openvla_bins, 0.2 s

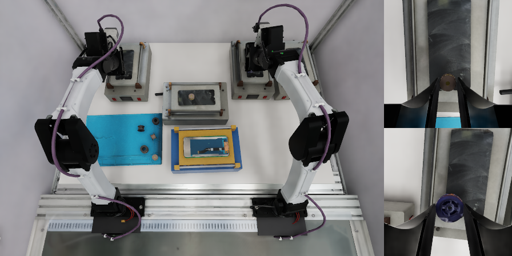R 241 -256 829, -7 -39 92, 100 -9 4, 38. L -291 -241 830, -1 -39 92, 100 -1 1, 22. Camera 844, 0 -34 -94

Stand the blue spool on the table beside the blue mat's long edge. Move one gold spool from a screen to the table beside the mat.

109 142 120 129 125 119 0 123 143 121 128 129 130 0
